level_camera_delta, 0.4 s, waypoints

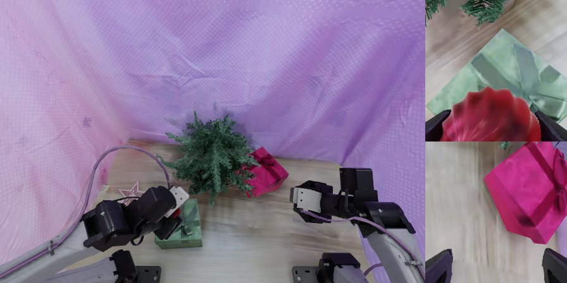R 248 639 290, -49 72 49, 17 -47 87, 63. L -143 637 252, 26 83 49, 73 16 -66, 59. Camera 828, -2 77 64, 100 3 0

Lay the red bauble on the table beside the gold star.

R500500500500500500499 L384524533511520490495
